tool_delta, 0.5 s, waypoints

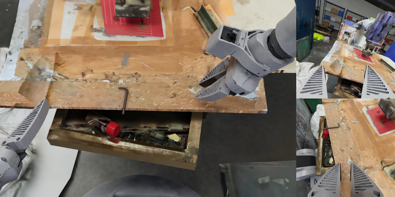R 128 737 428, -42 90 14, 29 -1 96, 30. L -257 640 325, 8 37 93, 95 -31 4, 119. Camera 774, 0 88 48, 100 0 0

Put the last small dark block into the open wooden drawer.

R404586462515488469501
